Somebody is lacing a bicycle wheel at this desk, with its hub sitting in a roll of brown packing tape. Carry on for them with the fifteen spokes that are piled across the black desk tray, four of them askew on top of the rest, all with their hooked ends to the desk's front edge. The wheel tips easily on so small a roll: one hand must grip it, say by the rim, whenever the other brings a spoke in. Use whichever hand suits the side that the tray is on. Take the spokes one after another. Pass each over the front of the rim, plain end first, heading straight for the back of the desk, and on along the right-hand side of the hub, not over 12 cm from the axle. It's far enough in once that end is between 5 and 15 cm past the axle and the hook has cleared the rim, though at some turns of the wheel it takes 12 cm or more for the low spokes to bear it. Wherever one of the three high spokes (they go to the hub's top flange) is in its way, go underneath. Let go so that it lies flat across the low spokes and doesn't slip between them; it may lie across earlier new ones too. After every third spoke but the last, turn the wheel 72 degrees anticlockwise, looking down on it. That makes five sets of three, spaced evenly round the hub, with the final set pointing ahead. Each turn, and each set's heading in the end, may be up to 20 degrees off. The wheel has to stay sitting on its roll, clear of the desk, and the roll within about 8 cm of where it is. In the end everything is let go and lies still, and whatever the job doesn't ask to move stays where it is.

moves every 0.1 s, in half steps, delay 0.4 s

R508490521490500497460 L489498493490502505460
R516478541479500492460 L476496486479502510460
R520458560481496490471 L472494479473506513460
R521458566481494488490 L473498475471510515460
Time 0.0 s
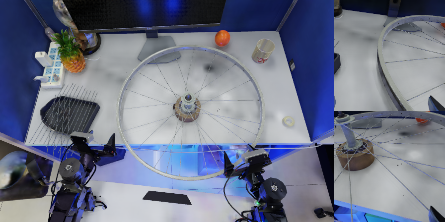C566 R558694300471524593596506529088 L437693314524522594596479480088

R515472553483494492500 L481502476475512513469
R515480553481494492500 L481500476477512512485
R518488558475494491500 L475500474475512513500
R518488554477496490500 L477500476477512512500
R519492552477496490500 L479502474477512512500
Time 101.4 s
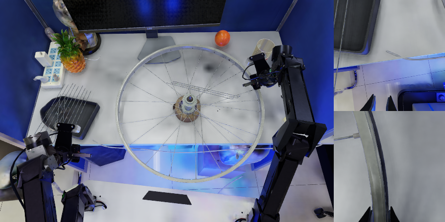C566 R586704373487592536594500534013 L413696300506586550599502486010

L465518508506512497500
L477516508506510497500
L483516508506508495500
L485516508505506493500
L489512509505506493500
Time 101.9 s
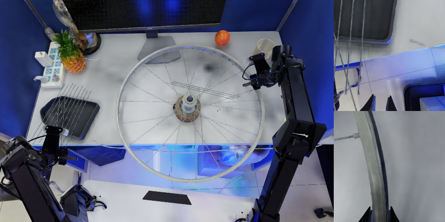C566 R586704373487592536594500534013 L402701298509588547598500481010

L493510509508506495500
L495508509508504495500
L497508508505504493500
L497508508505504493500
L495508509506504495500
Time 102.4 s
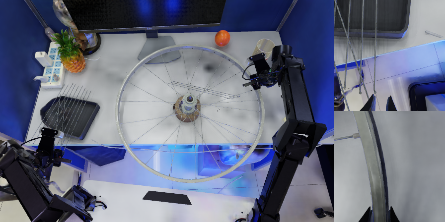C566 R586704373487592536594500534013 L396705298510588547598501478010

L499504510508502495500
L503502512507502493500
L507500511505502493500
L507498509505502493500
L507498509505502493500
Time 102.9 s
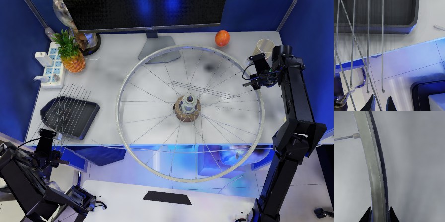C566 R586704373487592536594500534013 L393708297510588546597501477010

L507498509505502493500
L505496508506500495500
L503496506
hold
hold
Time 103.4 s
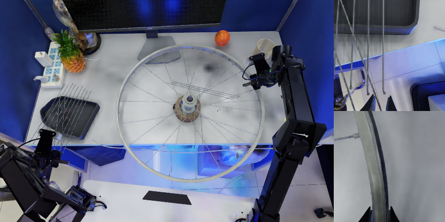C566 R586704373487592536594500534013 L394708298512587548597499476010

hold
hold
L503512512
L504522520
L504526520
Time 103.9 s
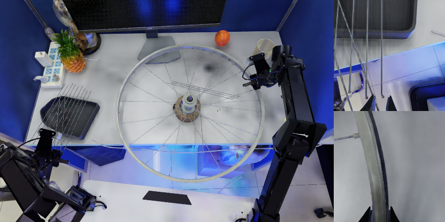C566 R586704373487592536594500534013 L394708299513586549597499476010

L499516510
L499514506
L499516506
L501516508
L499516508
L499516506
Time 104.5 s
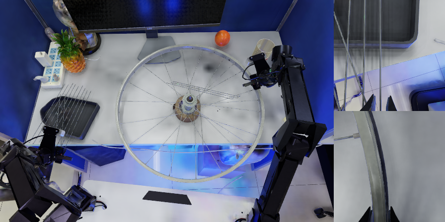C566 R586704373487592536594500534013 L395711303514585550597499475010

L499516506
L498514504
L498510500
L498506496
L498506496
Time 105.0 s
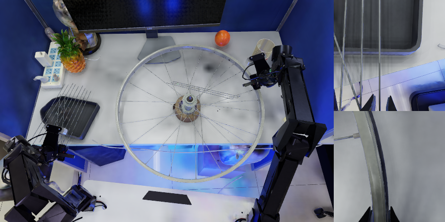C566 R586704373487592536594500534013 L396714305514585550597499475010

L498506496
L497506494
L498504496
hold
hold
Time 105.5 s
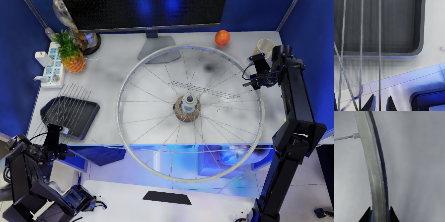C566 R586704373487592536594500534013 L396714306514585550597499475010

hold
hold
L500500500500500500489
L500500500500500500489
hold
hold
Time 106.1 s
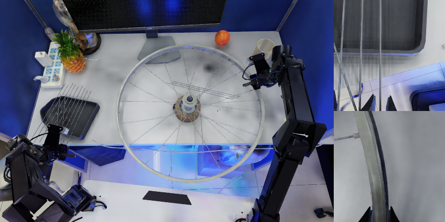C566 R586704373487592536594500534013 L395715306513586549597499476010

hold
L500484500
L500468500
L511446491
L522436482
L520460484
L511486493
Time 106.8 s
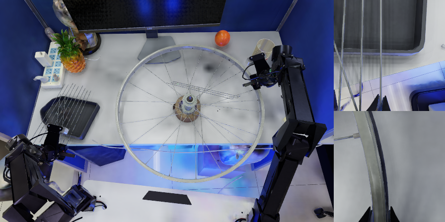C566 R586704373487592536594500534013 L395714306513586549597499476001

L506498497
hold
hold
hold
hold
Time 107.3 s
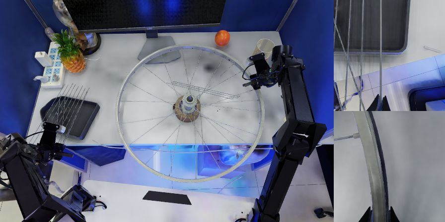C566 R586704373487592536594500534013 L398705304513586549597499476001

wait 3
L528488497500498496499
L556476494499494494499
L550482493497494494499
L549488487495490490499
L559484484495490490499
